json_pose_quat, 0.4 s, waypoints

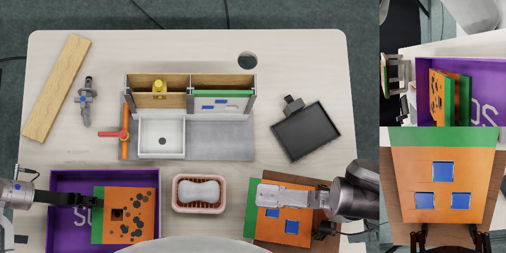R 211 -263 119, 0 0 -100, 99 -16 0, 68. L 238 207 61, -7 -83 -56, -1 56 -83, 29. Camera 145 -1 1092, 25 0 -97, -1 -100 0
{"right": {"position": [0.211, -0.263, 0.119], "rotation": [0.000, 0.761, 0.649, -0.001], "gripper": 0.068}, "left": {"position": [0.238, 0.207, 0.061], "rotation": [0.030, -0.013, -0.882, 0.469], "gripper": 0.029}}

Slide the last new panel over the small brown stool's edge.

{"right": {"gripper": 0.069}, "left": {"position": [0.241, 0.205, 0.119], "rotation": [0.034, -0.022, -0.875, 0.483], "gripper": 0.030}}
